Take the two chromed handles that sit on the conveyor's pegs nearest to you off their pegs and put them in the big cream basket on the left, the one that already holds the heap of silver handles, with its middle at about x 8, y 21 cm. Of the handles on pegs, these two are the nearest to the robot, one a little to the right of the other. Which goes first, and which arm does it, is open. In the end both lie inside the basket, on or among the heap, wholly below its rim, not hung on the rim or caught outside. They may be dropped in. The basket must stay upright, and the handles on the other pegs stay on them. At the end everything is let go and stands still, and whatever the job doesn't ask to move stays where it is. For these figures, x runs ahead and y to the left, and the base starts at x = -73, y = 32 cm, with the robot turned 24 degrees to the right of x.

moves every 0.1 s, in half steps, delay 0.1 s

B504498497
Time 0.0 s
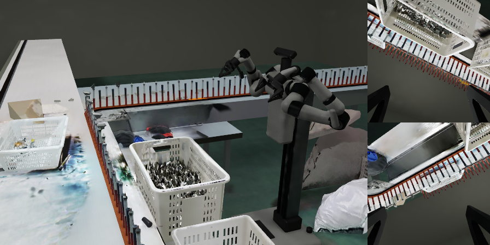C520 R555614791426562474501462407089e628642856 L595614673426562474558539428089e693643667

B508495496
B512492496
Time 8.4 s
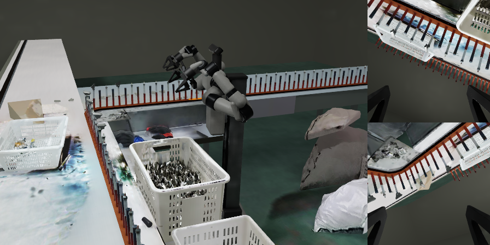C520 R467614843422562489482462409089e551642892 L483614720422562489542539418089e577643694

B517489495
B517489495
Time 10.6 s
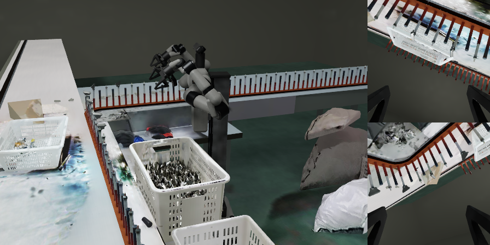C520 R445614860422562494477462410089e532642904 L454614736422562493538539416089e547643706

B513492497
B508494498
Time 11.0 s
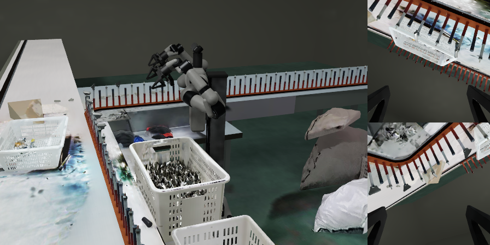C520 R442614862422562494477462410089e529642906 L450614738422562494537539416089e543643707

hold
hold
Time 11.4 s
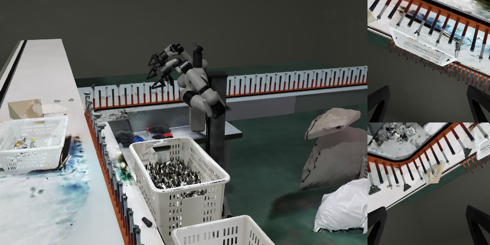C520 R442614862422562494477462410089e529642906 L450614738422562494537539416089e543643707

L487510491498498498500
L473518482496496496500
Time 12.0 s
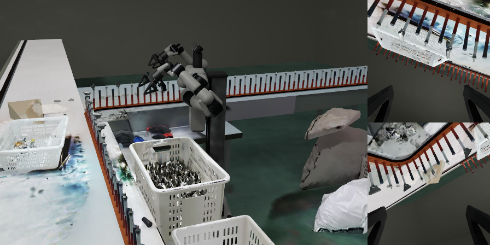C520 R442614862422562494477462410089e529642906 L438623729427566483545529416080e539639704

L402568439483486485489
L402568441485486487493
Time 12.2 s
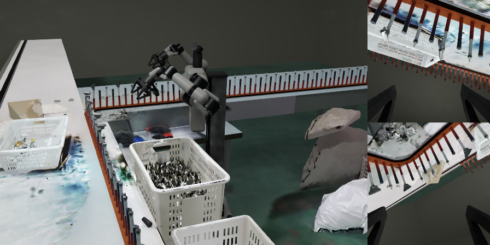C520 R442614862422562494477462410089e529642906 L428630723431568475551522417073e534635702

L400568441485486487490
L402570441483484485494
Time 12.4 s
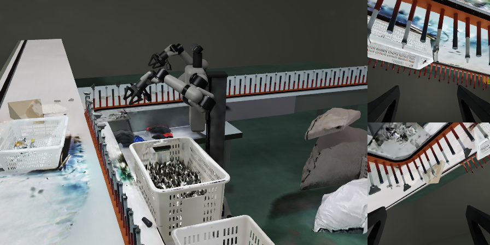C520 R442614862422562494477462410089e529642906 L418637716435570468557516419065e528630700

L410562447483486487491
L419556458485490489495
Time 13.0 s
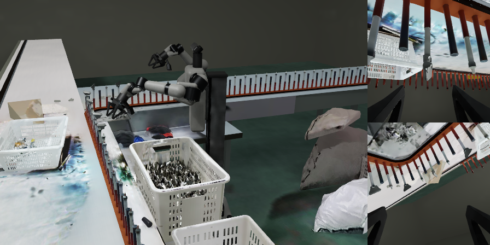C520 R442614863422562494477462410089e529642906 L399654704449573454566499425055e510618699

L492470505497502508500
L496490502
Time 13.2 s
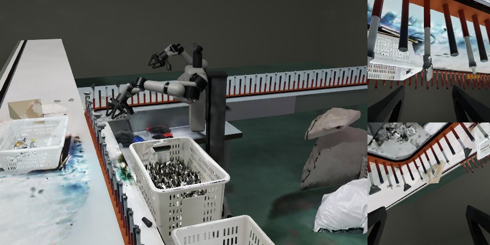C520 R442614863422562494477462410089e529642906 L398652704448572454566499425055e510617699

hold
hold
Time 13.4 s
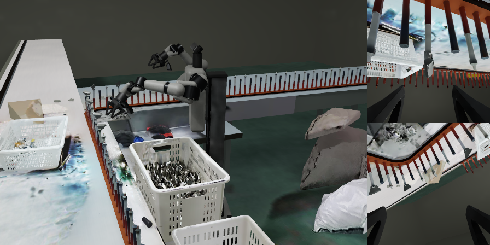C520 R442614863422562494477462410089e529642906 L398651704447571453566500425055e510616699

L490508493
L481516485
L468532468502502498500
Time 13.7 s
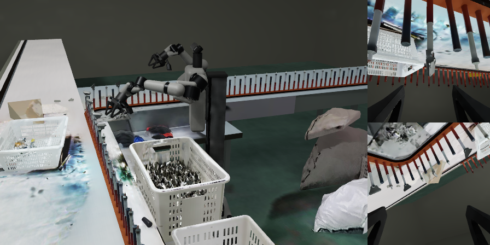C520 R442614863422562494477462410089e529642906 L396651704446570454565501424055e509616699

L459544457
L467544462
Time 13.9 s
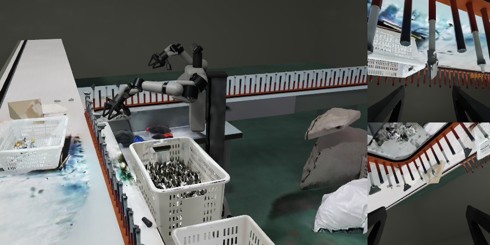C520 R442614863422562494477462410089e529642906 L393654700445571455565502424055e507615699

L474540476
L481526483498500500460e480476505
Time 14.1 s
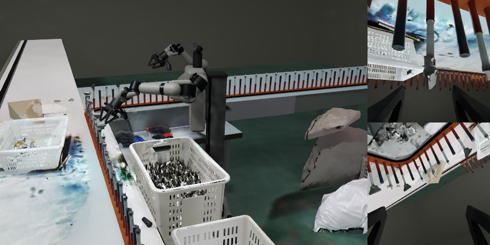C520 R442614863422562494477462410089e529642906 L389658697445571456564502423055e503614700

L489518485498500500460e486476503
L494500498498502500460
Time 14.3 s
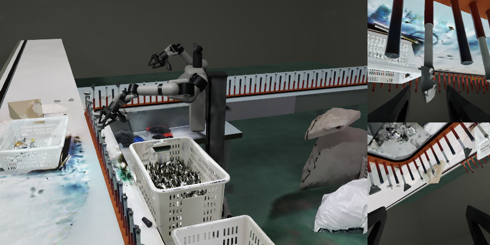C520 R442614863422562494477462410089e529642906 L389662695447572455565501424031e502613700

L490484505498502504480
L494492504498500502487
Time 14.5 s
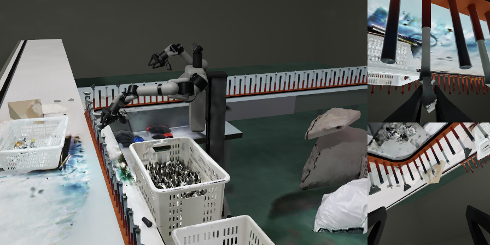C520 R442614863422562494477462410089e529642906 L388662694447572455565501424013e502612700

L498498502500500500487
L498498502500500500487
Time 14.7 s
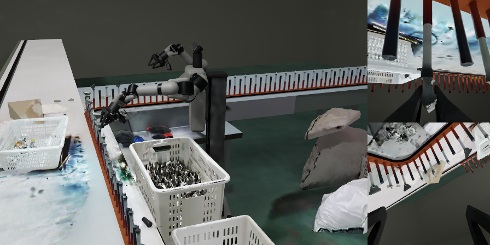C520 R442614863422562494477462410089e529642906 L388662694446571455565501424013e502611700

hold
hold
hold
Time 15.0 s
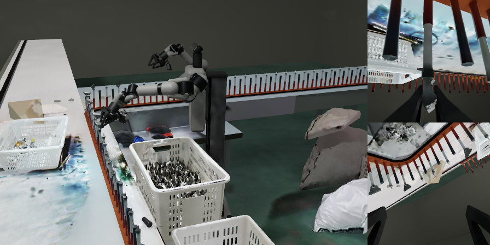C520 R442614863422562494477462410089e529642906 L388662695446571455565501424013e501611700

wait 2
L500486500
L500472500
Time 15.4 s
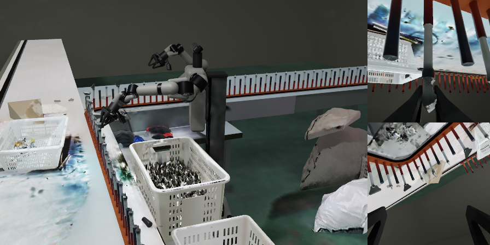C520 R442614863422562494477462410089e529642906 L388662695446571455565501424013e501611700

L504438498
L508416499
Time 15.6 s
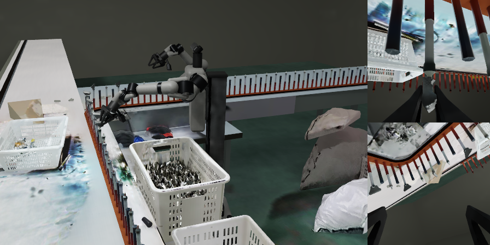C520 R442614863422562494477462410089e529642906 L388659695446571455565500424013e502610701

L548428473502496500490
L592460450504492496490
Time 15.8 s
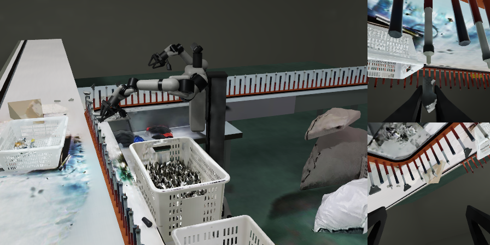C520 R442614863422562494477462410089e529642906 L390648694446571455565500424013e506611699

L625500434508490495490
L633518429508490495490
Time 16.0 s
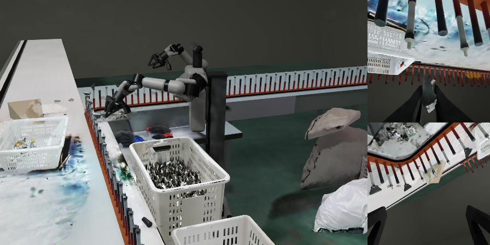C520 R442614863422562494477462410089e529642906 L399647690448573455566500425013e512616698

L635518429508488495490
L637522431508488495490
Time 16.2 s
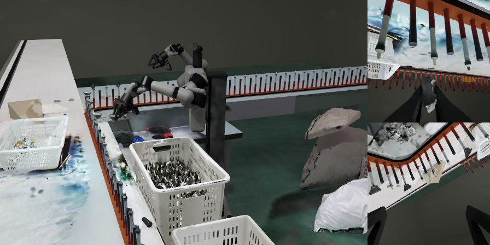C520 R442614863422562494477462410089e529642906 L412648683451574454569500427013e521628698

L639528435511490493490
L639528435511490493490
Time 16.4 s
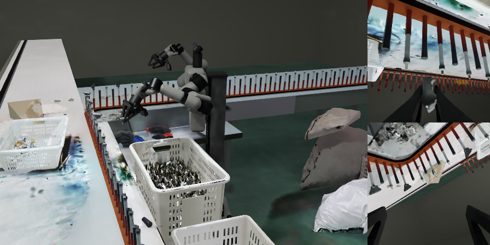C520 R442614863422562494477462410089e529642906 L426649676454576454571500430013e528637700

L637528431509488493490
L637530431509486493490
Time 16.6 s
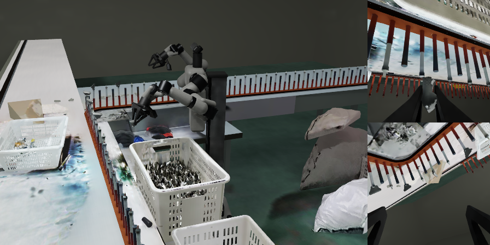C520 R442614863422562494477462410089e529642906 L439650670457578454573500432013e534644703

L635548435511488491490
L631562437511488493490e560524532
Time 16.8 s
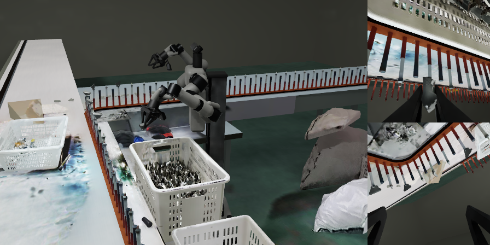C520 R442614863422562494477462410089e529642906 L452653663461580454576500435013e540647706

L610596450506492494490e551542542
L589620460
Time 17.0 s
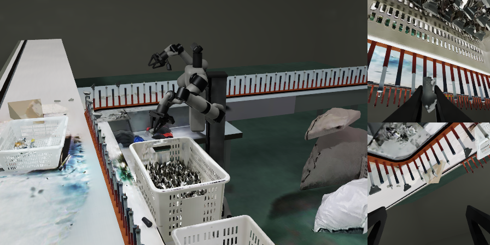C520 R442614863422562494477462410089e529642906 L464659657464582455578500438013e545651710

L560630478
L533612490
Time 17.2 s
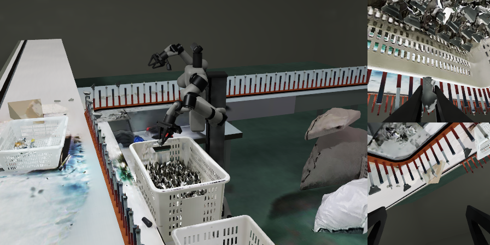C520 R442614862422562494477462410089e529642906 L473672652467583455579498439013e546658715

L510574499e485552539
L502546502e517516521
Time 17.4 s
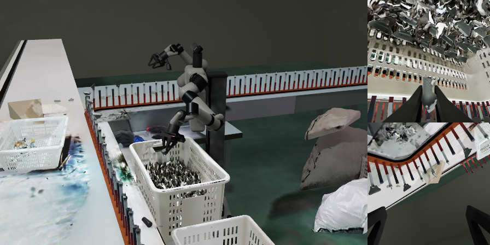C520 R442614862422562494477462410089e529642906 L476682651467583455579499439013e544665720

L504520502
L506510500
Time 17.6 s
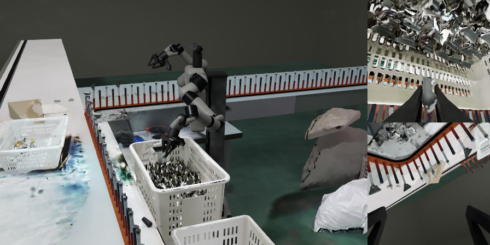C520 R442614863422562494477462410089e529642906 L476686651465583456579501439013e545667722

hold
L500502502
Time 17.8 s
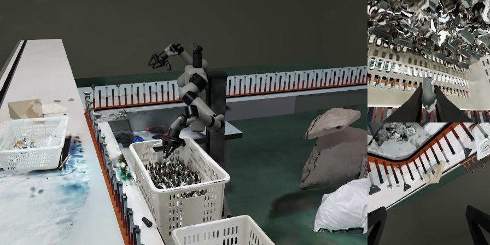C520 R442614863422562494477462410089e529642906 L476686651466583456579500439013e545667722

L498504504
L498504504
L500502502
hold
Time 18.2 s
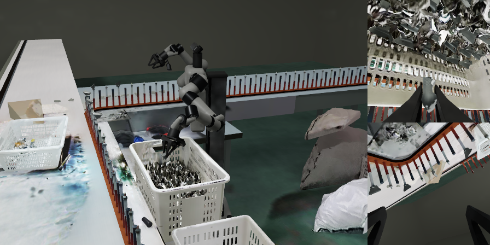C520 R442614863422562494477462410089e529642906 L476686651466583456579500439013e545667722

hold
hold
L500502500500500500540
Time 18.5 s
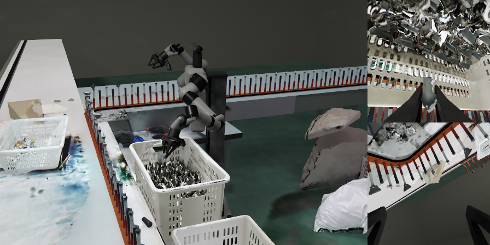C520 R442614863422562494477462410089e529642906 L476686651466583456579500439013e545667722

L500502500500500500540
L500500500500500500534
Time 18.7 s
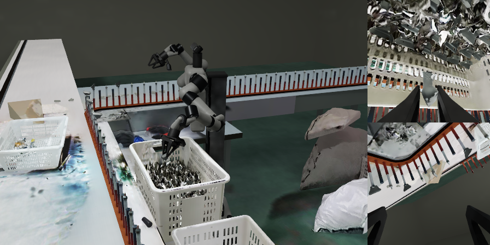C520 R442614863422562494477462410089e529642906 L476686651465583456579500439030e545667722

L500502500500500500513
hold
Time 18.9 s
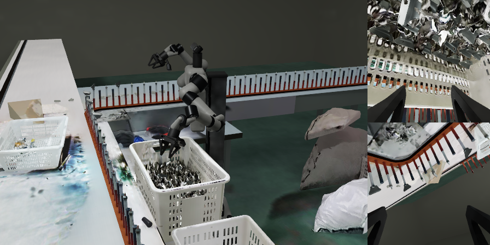C520 R442614863422562494477462410089e529642906 L476686651465583456579500439052e545667722

hold
hold
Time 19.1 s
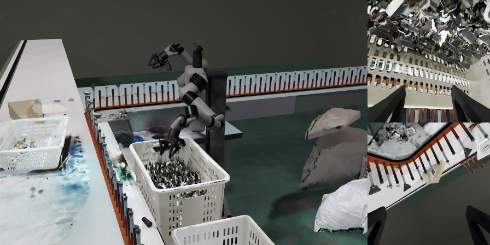C520 R442614863422562494477462410089e529642906 L476686651465583456579500439053e545667722

hold
L496480504
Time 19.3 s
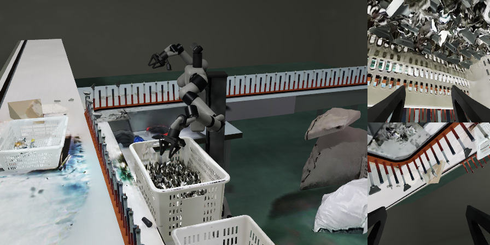C520 R442614863422562494477462410089e529642906 L476686651465583456579500439053e545667722

L493460508
L483414517e527440460
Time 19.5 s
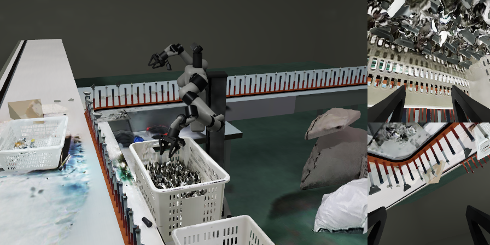C520 R442614863422562494477462410089e529642906 L474684653465583457579501439053e546665720

L479376515e536412446
L460372533
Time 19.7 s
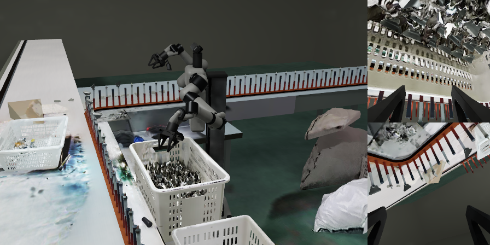C520 R442614863422562494477462410089e529642906 L473675655464583456579502439053e548660717

L444388552
L422418577498510498500
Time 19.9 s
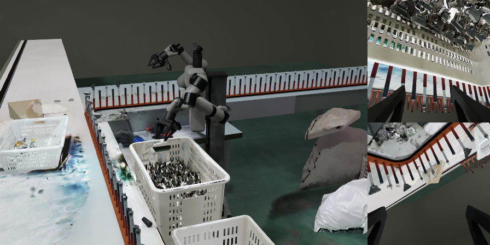C520 R442614862422562494477462410089e529642906 L467659660465583456579501439053e549650712

L407442590496516502500
L396472603494520504500
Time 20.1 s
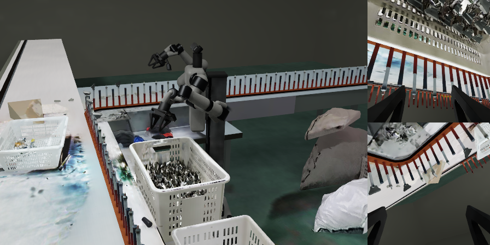C520 R442614862422562494477462410089e529642906 L458653668462582456576501436053e548646709

L394484605494518506500e455492479
L392494605496518506500e448488476
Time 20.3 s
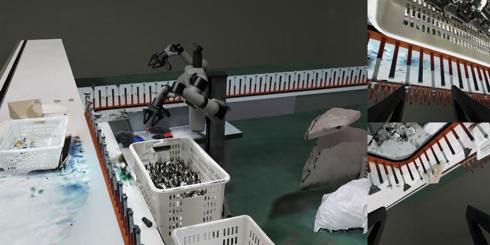C520 R442614862422562494477462410089e529642906 L448653679459581459572501431053e544645707

L391484600493516508500
L391480598491516509500
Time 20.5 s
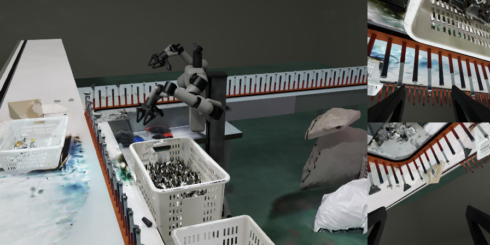C520 R442614863422562494477462410089e529642906 L440654687457580460570501428053e540644705

L390490604492518505500
L392494605494518506500
